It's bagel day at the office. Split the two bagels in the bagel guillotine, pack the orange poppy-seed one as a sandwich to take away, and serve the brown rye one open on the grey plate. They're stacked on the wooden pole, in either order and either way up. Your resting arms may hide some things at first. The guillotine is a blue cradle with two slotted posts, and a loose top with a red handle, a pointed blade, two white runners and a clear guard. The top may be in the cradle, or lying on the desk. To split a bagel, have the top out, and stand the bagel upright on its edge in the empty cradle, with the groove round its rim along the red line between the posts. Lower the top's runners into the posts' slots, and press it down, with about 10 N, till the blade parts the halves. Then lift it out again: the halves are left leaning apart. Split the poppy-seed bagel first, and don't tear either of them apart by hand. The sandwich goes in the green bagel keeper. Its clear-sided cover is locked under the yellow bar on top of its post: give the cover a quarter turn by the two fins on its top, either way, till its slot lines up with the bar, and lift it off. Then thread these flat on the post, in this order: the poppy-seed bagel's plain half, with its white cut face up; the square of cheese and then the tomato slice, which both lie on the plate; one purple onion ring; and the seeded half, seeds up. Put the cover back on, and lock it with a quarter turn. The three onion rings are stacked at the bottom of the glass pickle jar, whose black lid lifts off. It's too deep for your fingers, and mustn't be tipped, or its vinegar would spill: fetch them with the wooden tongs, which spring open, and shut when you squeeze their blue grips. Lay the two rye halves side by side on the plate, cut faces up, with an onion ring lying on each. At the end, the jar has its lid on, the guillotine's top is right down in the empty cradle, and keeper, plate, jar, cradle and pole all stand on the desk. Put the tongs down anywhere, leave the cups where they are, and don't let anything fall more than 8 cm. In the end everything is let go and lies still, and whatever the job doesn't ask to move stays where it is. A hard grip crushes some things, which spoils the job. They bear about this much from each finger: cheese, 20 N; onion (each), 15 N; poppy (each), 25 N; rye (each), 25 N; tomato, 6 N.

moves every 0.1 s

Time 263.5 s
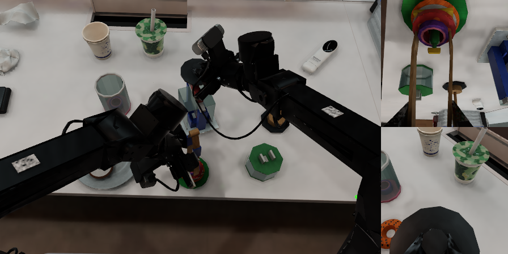C562 R506645367433549556564500577020 L506657317551584521460502591038

L500500500501500500507
hold
hold
hold
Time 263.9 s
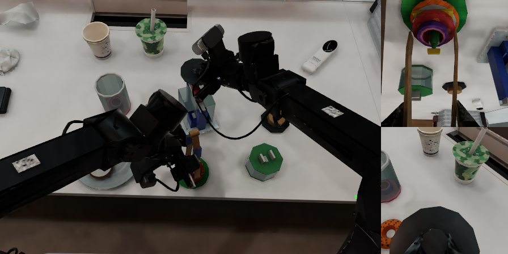C562 R506645367433549556564500577020 L506657317551584521460502591044

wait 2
L500490500
L500481500
L499472499
L499469498
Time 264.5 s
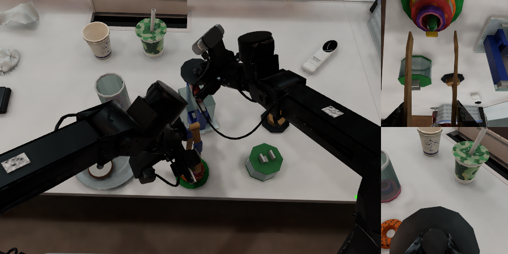C562 R506645367433549556564500577020 L506650318551583522459501591044

L495473500
L492478504499499501500
L483482512498497501500
L477482518498497501500
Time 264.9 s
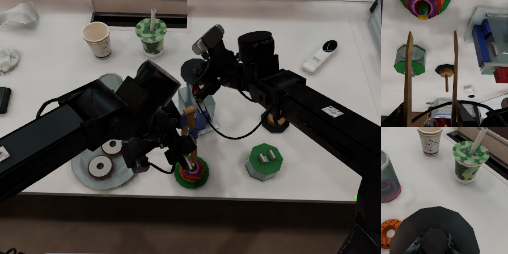C562 R506645367433549556564500577020 L502640321550583524456501590044

L476485519499497501500
L477488519499498501500
L476491520498498501500
L476492521
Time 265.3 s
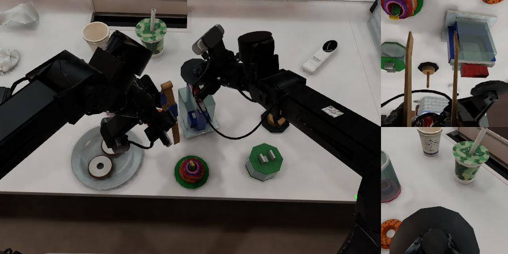C562 R506645367433549556564500577020 L492635330548584527451500587044

L475494521498499500500
L475494522498498500500
L476495521
L476496521499498500500
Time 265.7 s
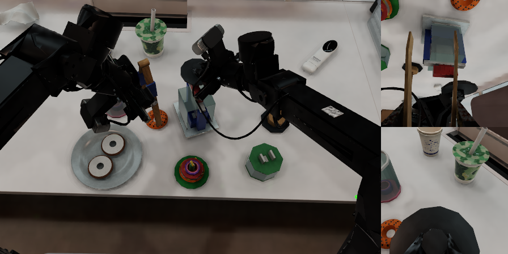C562 R506645367433549556564500577020 L482632339547584528447501585044

L476497522499498500500
L476496522499498500500
L476498522498499500500
L475499523498499500500
